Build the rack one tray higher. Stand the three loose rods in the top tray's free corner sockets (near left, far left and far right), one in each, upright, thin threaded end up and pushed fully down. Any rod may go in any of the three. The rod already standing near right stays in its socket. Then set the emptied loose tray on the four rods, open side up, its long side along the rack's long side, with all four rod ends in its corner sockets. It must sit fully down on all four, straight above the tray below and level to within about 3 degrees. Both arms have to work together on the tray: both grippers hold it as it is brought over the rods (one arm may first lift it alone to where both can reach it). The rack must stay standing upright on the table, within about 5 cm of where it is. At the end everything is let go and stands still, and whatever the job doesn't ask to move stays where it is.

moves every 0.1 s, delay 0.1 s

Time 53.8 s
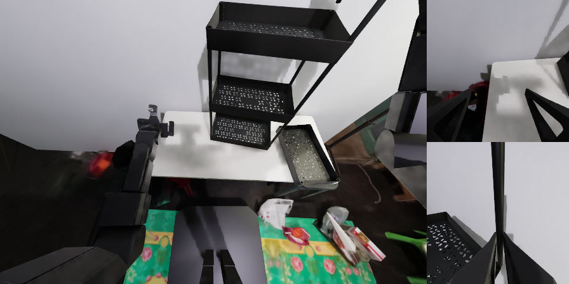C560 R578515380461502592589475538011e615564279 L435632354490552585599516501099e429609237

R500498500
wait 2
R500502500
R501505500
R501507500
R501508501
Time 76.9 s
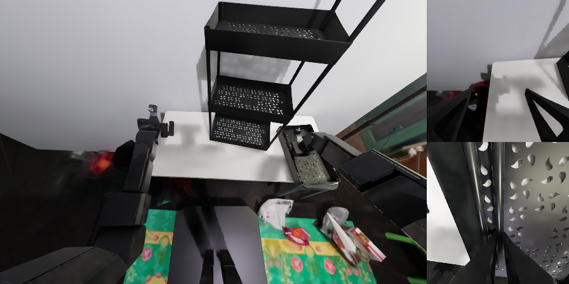C560 R605673327492600499600508504011e613580263 L435632354490552585599516501099e429609237

R497500500
R497500500
R497500500
R497500500
R497499500
R497500500
R497494500
R497488500
R496472501
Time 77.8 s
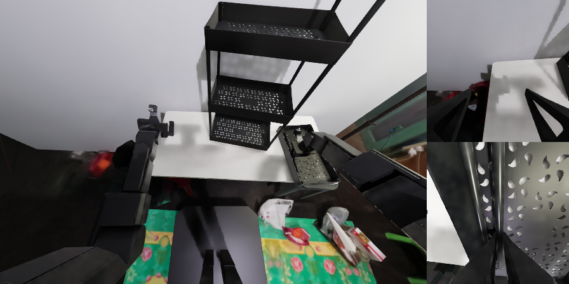C560 R605672326493600497600508503011e615579262 L435632354490552585599516501099e429609237

R496456505503499502490
R497435511506498502490
R495422513508498503490
R487421510517497505490
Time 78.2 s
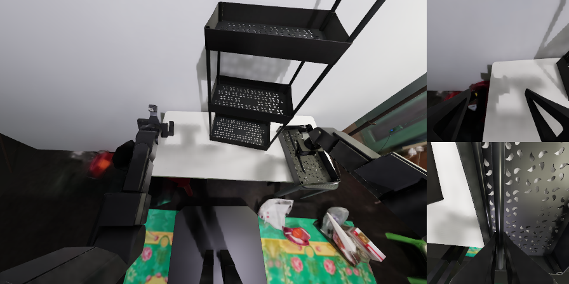C560 R606655324492600495600508502011e622575253 L435632354490552585599516501099e429609237

R482424504523497506490
R477428492526496507490
R475427493530496508490
R475428490530496508490
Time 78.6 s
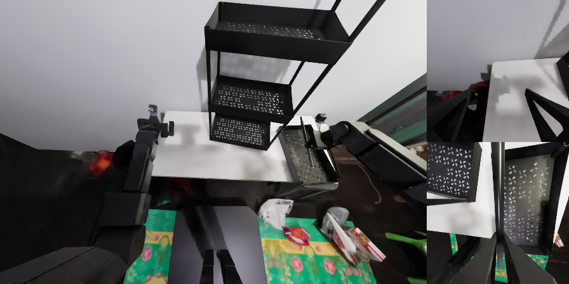C560 R602631322485595528599514505011e632566237 L435632354490552585599516501099e429609237

R475430489530497507490
R475432488529497507490
R473432488528496508490
R472430490528497509490e498493458
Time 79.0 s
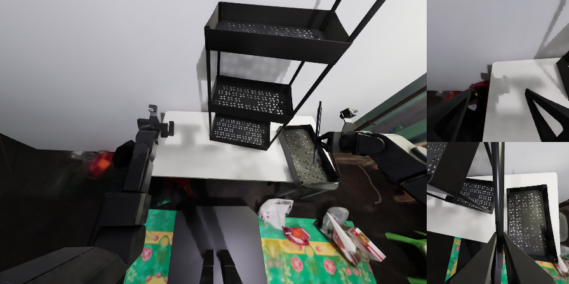C560 R595610317478575562597520511011e637559219 L435632354490552585599516501099e429609237

R470428491528497509490e492504459
R464425494529497511490
R460424495528495512490
R459421499527494513490
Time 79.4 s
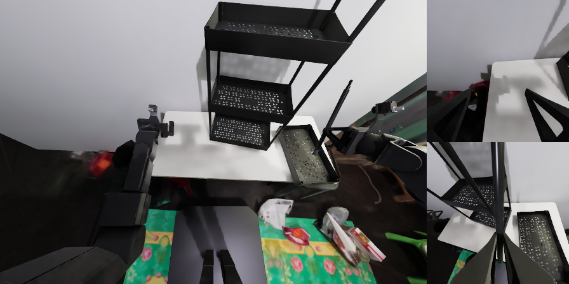C560 R585586315468545583594526522011e634561207 L435632354490552585599516501099e429609237

R458421501525495514490
R456422504523494514490e484534515
R454421505522492514490e483536529
R453426506519492514490
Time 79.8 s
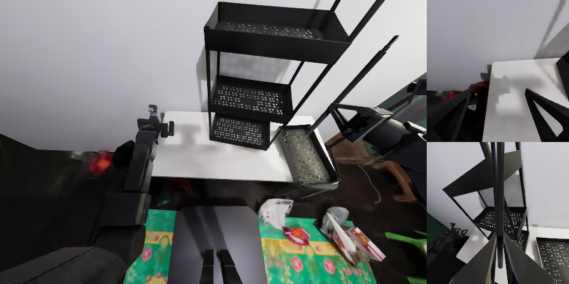C560 R571560317458513590587535535011e628572211 L435632354490552585599516501099e429609237

R452431506516491513490
R451432507516490512490
R452435508515491512490
R451437513513493511490e463522584
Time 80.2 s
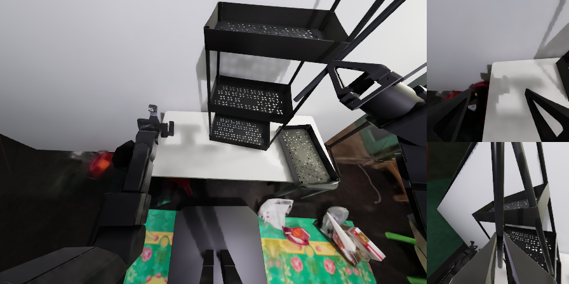C560 R554538324451491587577543548011e620582235 L435632354490552585599516501099e429609237

R450436517513495509490e454515591
R449438523512497509490
R453446530509500506490
R456458542504504502490
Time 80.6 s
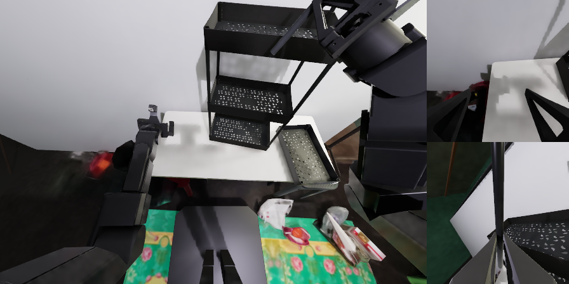C560 R537518336453475585572544553011e603584268 L435632354490552585599516501099e429609237

R459464549502508499490
R461474555498511496490
R466482560495514494490e453462554
R469490564493517492490e454460546
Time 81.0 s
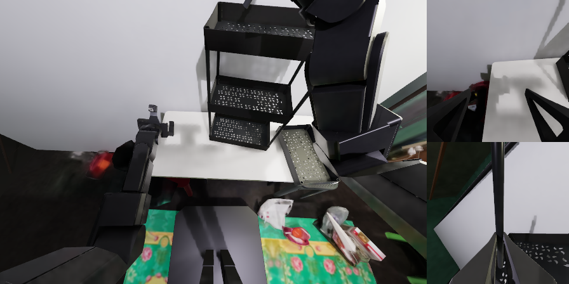C560 R523508358468479592583540538011e585572295 L435632354490552585599516501099e429609237

R472496567491519493490
R475499564491518491490
R479500560492518491490
R483504550493516493490
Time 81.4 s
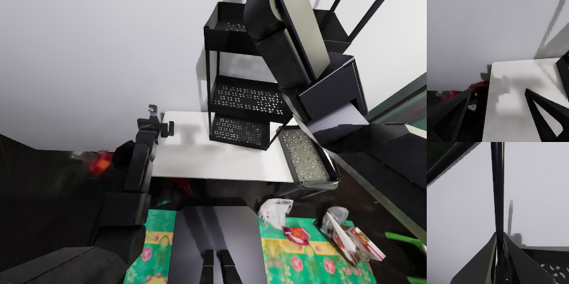C560 R514509384494493600594533508011e568557308 L435632354490552585599516501099e429609237

R485506542494513495490
R491506529497509496490
R494505521498507497490
R498503511499504499490
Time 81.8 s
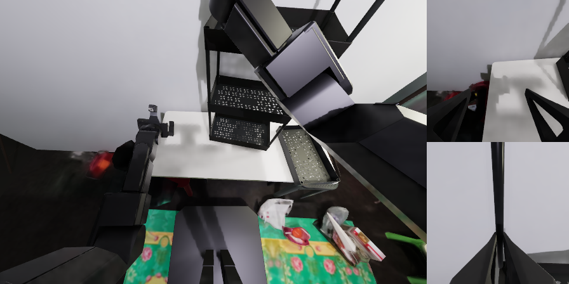C560 R510515397508500600596527492011e557550313 L435632354490552585599516501099e429609237

R497500505
R498494500
R498494498
R498492498
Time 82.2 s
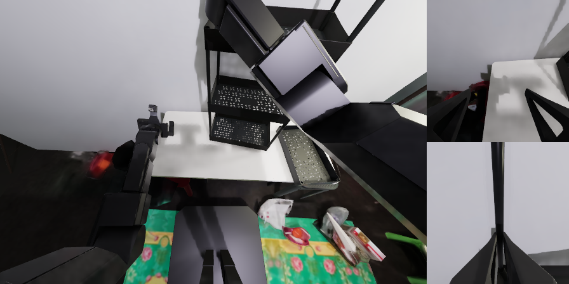C560 R510516399510501599596526490011e555550313 L435632354490552585599516501099e429609237

R497491497
R498491497
R497491497
R498493498
R498494498
R499495498
R500496499
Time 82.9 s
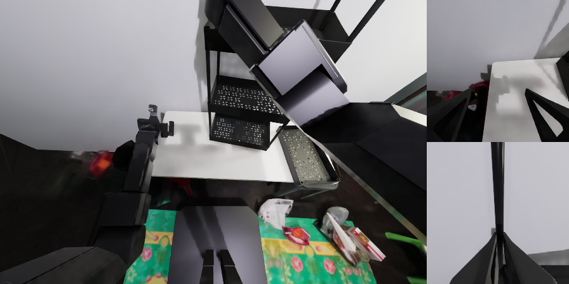C560 R509516398510500600596527491011e555550313 L435632354490552585599516501099e429609237

R501497500
R501498500
R501498500
R501498500
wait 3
R501500501499500499490
hold
R501500501498501499490
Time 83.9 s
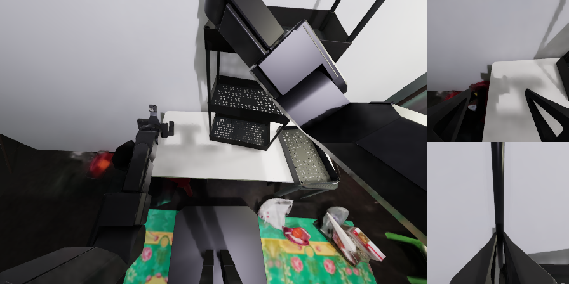C560 R509516398509501600596527491011e555549313 L435632354490552585599516501099e429609237

R501501501497500500490
R502501502
R502505502
R501505501e504495501
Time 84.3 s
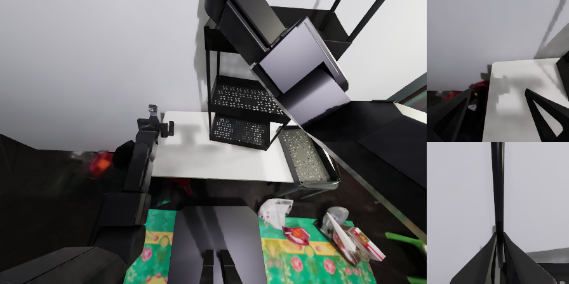C560 R509516398508503600596528491011e555548313 L435632354490552585599516501099e429609237

R501504501e504495501
R502499501501501497490
R502500501
R502500501
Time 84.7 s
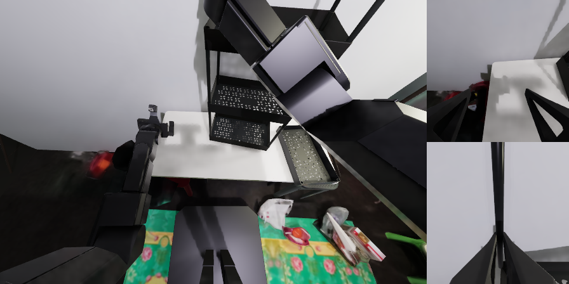C560 R508517398508505600595529491011e555548313 L435632354490552585599516501099e429609237

hold
R502500501
R502500501
hold
hold
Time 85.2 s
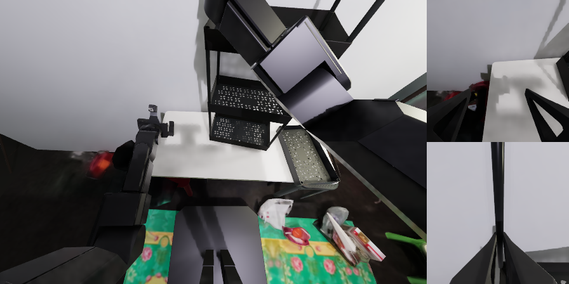C560 R508517398508504600596527491011e556548313 L435632354490552585599516501099e429609237

hold
R502501500
R503502501500501499490
R504503501
R503504500
R503504500
R502503499
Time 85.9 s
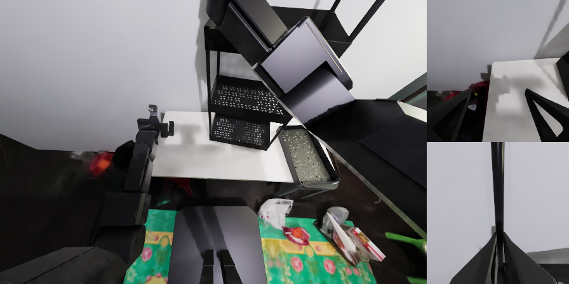C560 R510517398509503600596527490011e557548313 L435632354490552585599516501099e429609237

R503503500
R504503500e508497500
R504503499e507496501
R502502499
R502498499
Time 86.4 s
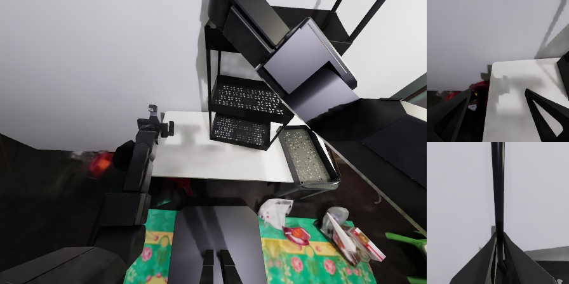C560 R511519398509504599596526490011e558547313 L435632354490552585599516501099e429609237

hold
hold
hold
hold
hold
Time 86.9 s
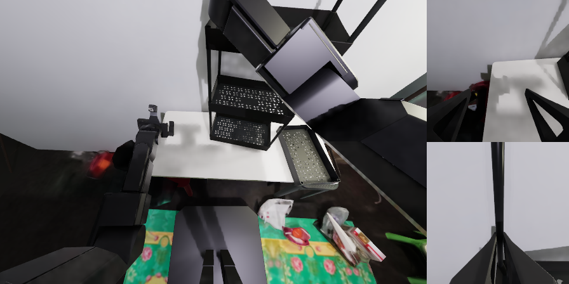C560 R511518398509503599596526490011e558547313 L435632354490552585599516501099e429609237

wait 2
R498500500499500498490
R496501501499500495490
R493501501499500492490
R492502501499500491490
R495502502500500494490
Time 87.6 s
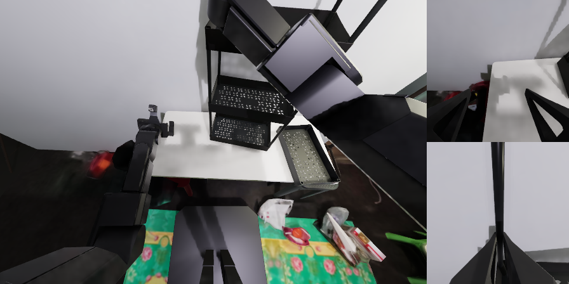C560 R509518398509504600598519490011e559545314 L435632354490552585599516501099e429609237

R495504503499500494490
R494506502499501493490
R494504502500501493490
R493504502499500493490
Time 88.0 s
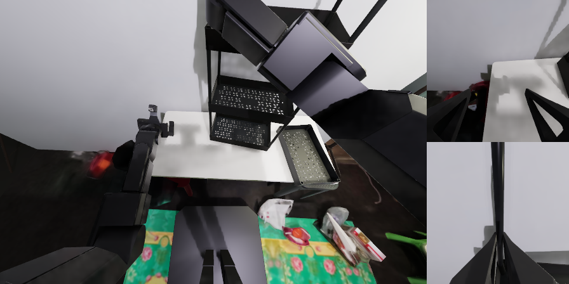C560 R507519398509504599599512490011e558543314 L435632354490552585599516501099e429609237

R493504502499500492490
R495502502500501494490
R496503502500501496490
R496504502499500496490
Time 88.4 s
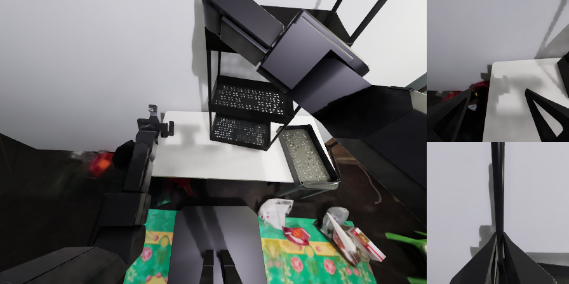C560 R506521398510504599599505490011e558541315 L435632354490552585599516501099e429609237

R496503501499500497490e499493501
R497500501
R498500501
R498502501
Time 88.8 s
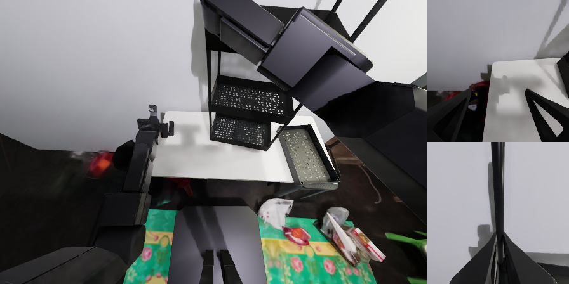C560 R505521398510504599599503490011e558540315 L435632354490552585599516501099e429609237

R499502501
R499502501
R499501501
hold
hold
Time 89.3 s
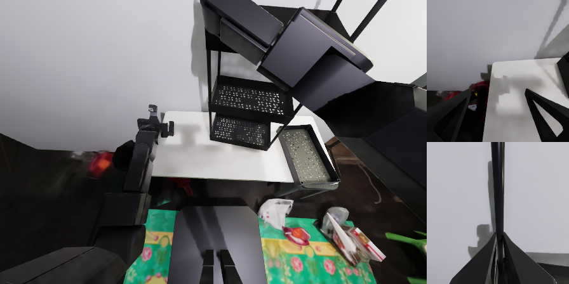C560 R505521399510504599599502490011e558540315 L435632354490552585599516501099e429609237

hold
hold
R500499500
hold
R499498500
R499498500500500500506
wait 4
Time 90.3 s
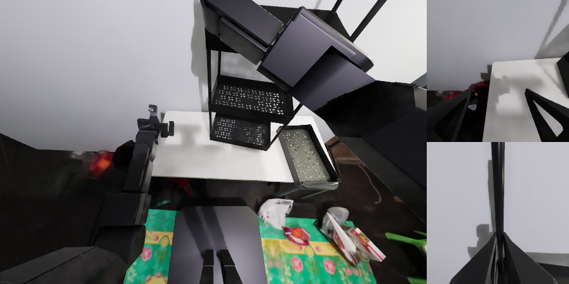C560 R505521399510504599599502490012e558539315 L435632354490552585599516501099e429609237

R499498499501500500508
hold
hold
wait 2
R499499500500500500514
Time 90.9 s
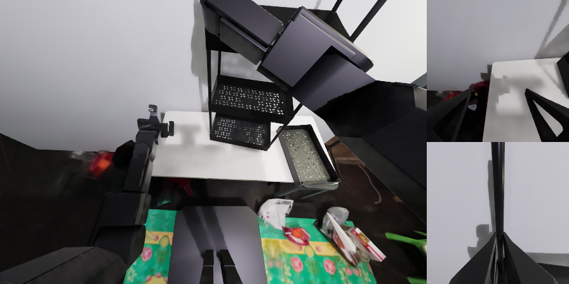C560 R505521399510504599599502489012e558539315 L435632354490552585599516501099e429609237

hold
R499499500500500500495
R499499499500500500488
R499499499500500500492
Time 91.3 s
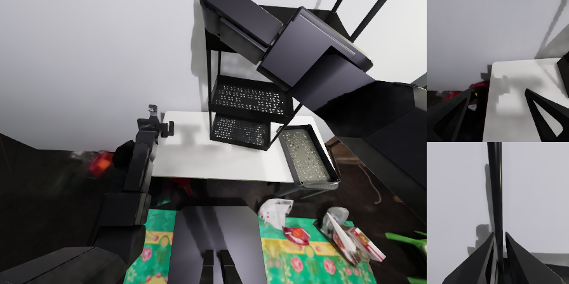C560 R505521399511504599599502489012e558539315 L435632354490552585599516501099e429609237

hold
hold
hold
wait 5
R500499500500499500513
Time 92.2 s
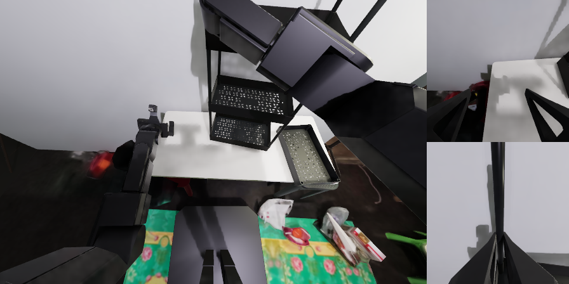C560 R505521399511504599599502489012e558539315 L435632354490552585599516501099e429609237

R500499500500499500513
R502500501500500500508
R502499501
hold
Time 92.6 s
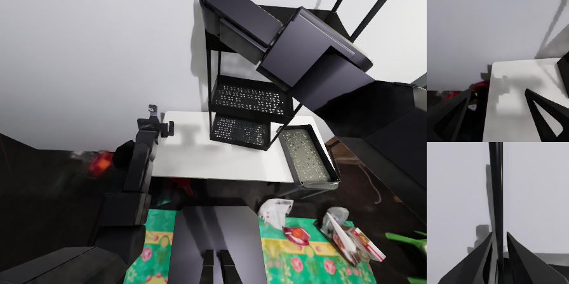C560 R505521399510504599599501489024e558539315 L435632354490552585599516501099e429609237

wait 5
R500499496500500500511
R499499492500500500511
R497496485500500500507
R499495480
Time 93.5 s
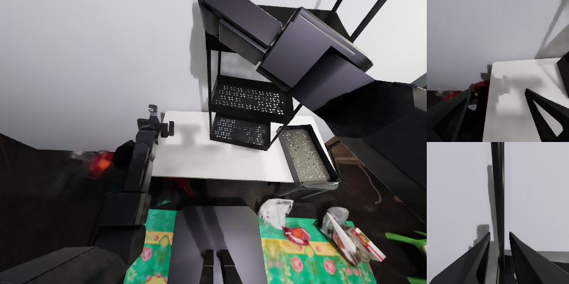C560 R504521396511506599599503489034e558539315 L435632354490552585599516501099e429609237

R497490469
R495486459503499499500
R485488451507495504500
R480495447509493509500e496520496
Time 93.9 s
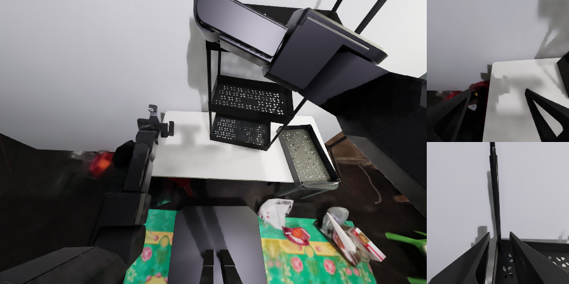C560 R503518381511502599599506488035e560539315 L435632354490552585599516501099e429609237

R474506439509490514500e487543491
R471521436507489520500
R478523436505488519500
R489528441502486515500e493566472
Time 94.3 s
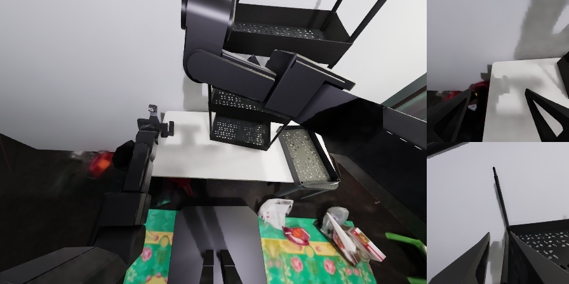C560 R495522357501491600596529501035e558555310 L435632354490552585599516501099e429609236

R513537449497487510500e516573463
R531554456488488510500
R546543465491491505500
R548541469491490502500e560542453
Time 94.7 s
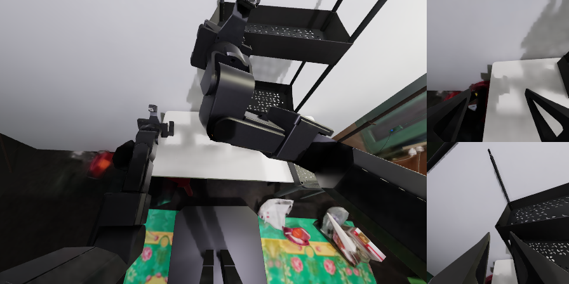C560 R504540341486499599591540513035e567577295 L435632354490552585599516501099e429609237

R547546470489490500500e562547437
R554550473485492502500
R557540480488493499500
R561534483490495498500e571505427
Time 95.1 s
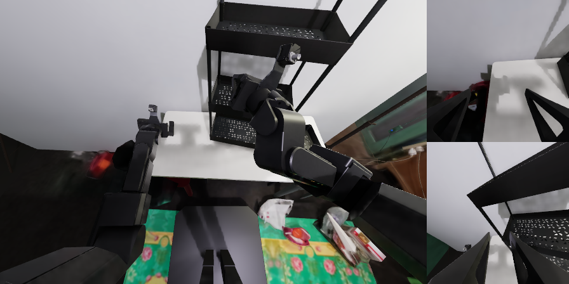C560 R521561331469518594589541521035e592588272 L435632354490552585599516501099e429609237

R557539483488495497496e563498423
R558541486488497497500
R560540490488497495493
R562545492487497494495
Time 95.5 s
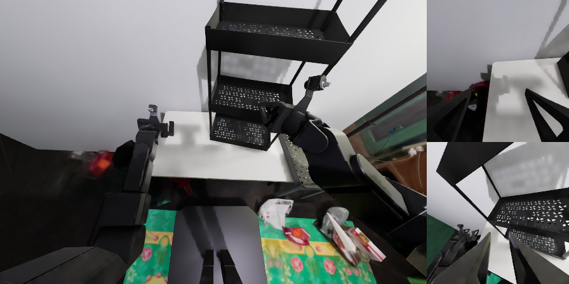C560 R539578322457535583586544525029e617583246 L435632354490552585599516501099e429609237

R564550496485498493493
R566555498483498492495
R565554501483498492493
R567556503482499491495e518469485
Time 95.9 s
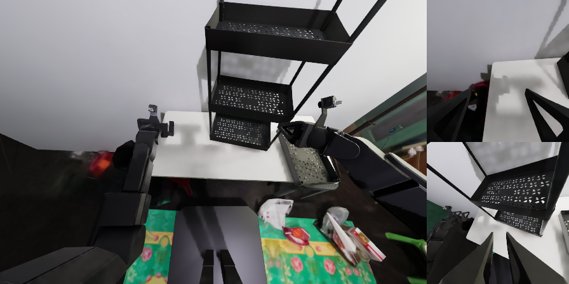C560 R559598318452555569586544525020e632569230 L435632354490552585599516501099e429609237

R564557506481499492500e510481495
R564558509480500493500
R563559514479501492500
R562558519478502491500
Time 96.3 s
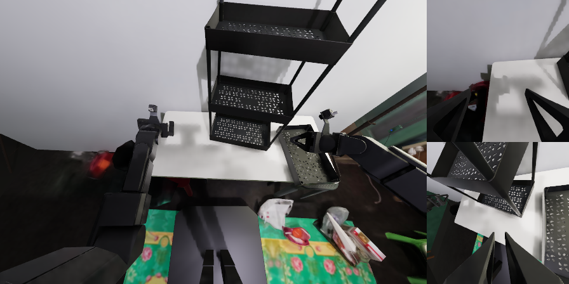C560 R579619319454575547588543519018e635563231 L435632354490552585599516501099e429609237

R554559518478502493500
R548560518480503495500
R539558513483502495500
R536554510485503495500
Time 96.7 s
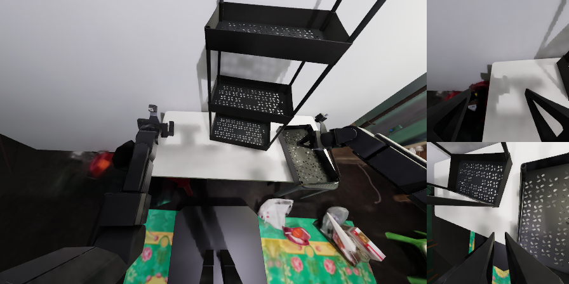C560 R596640326459588525591540510018e631567243 L435632354490552585599516501099e429609237

R526545506489503496500
R519539504493503497500
R510528499496501498500
R507519498497501498500
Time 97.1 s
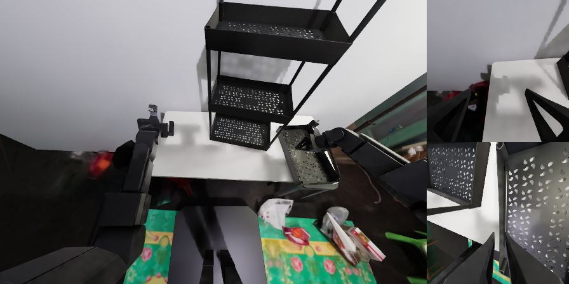C560 R602654328461591517592538505018e626571251 L435632354490552585599516501099e429609237

R504509499
R503504501
R501502500
R500502499
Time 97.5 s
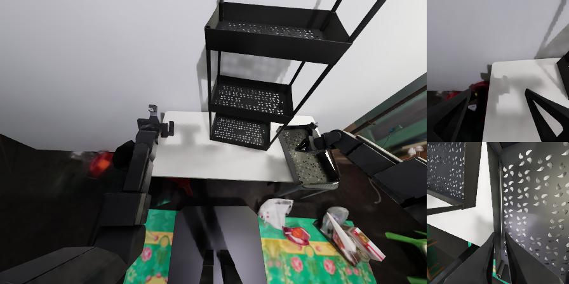C560 R603656327462591516592538504018e625572253 L435632354490552585599516501099e429609237

R500502499
R500502499
hold
hold
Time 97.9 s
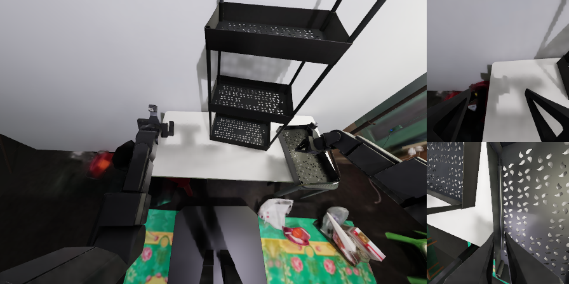C560 R603656327462591515593538505018e625572253 L435632354490552585599516501099e429609237

hold
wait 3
R500501500498500500500
R500503499496499500500
R499508498492497500500
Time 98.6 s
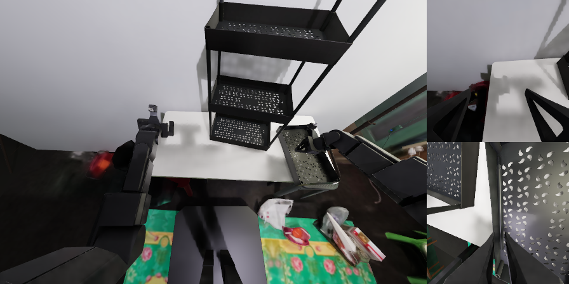C560 R603657327462592513593538504018e624573255 L435632354490552585599516501099e429609237

R499512497489495500500
R497516499492498500500
R498517499496500499500
R499515496497500499500
